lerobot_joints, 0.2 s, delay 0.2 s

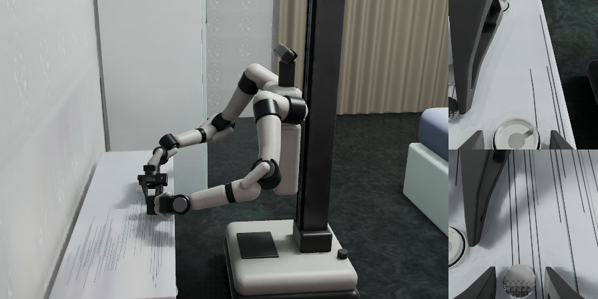R joints -27 13 -40 -88 -4 28 -55, 540 116 13, 4 75 -66, 100 -5 0, 29. L joints -14 49 -20 -88 22 -12 -78, 492 156 12, -4 -89 -44, -100 5 0, 38. Torso joints 243. Base. Camera 411 1812 826, -8 -94 -34, -100 8 0
{"right_j1.pos": -26.8, "right_j2.pos": 12.9, "right_j3.pos": -40.2, "right_j4.pos": -88.1, "right_j5.pos": -3.5, "right_j6.pos": 28.4, "right_j7.pos": -55.4, "right_grip.pos": 32, "left_j1.pos": -13.5, "left_j2.pos": 48.7, "left_j3.pos": -19.9, "left_j4.pos": -88.1, "left_j5.pos": 22.1, "left_j6.pos": -12.2, "left_j7.pos": -78.5, "left_grip.pos": 43, "t1.pos": 242.8, "forward.pos": 0.0, "left.pos": 0.0, "turn_left.pos": 0.0}

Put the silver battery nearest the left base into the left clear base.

{"right_j1.pos": -26.8, "right_j2.pos": 12.8, "right_j3.pos": -40.4, "right_j4.pos": -88.0, "right_j5.pos": -3.7, "right_j6.pos": 28.2, "right_j7.pos": -55.0, "right_grip.pos": 17, "left_j1.pos": -13.8, "left_j2.pos": 48.2, "left_j3.pos": -19.9, "left_j4.pos": -87.9, "left_j5.pos": 21.5, "left_j6.pos": -12.3, "left_j7.pos": -78.5, "left_grip.pos": 26, "t1.pos": 242.8, "forward.pos": 0.0, "left.pos": 0.0, "turn_left.pos": 0.0}
